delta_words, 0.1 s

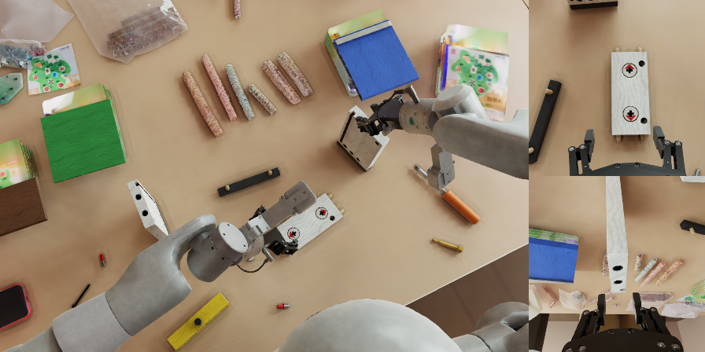R 200 911 389, -33 86 38, -76 0 -65, 32. L 31 1026 194, 41 85 32, 62 0 -79, 71. Camera 1126, 0 96 28, 100 0 0

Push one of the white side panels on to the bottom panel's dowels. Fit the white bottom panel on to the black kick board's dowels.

R right 0 open 1 L right 17 down 35 near 7 cw 2 tipleft 1
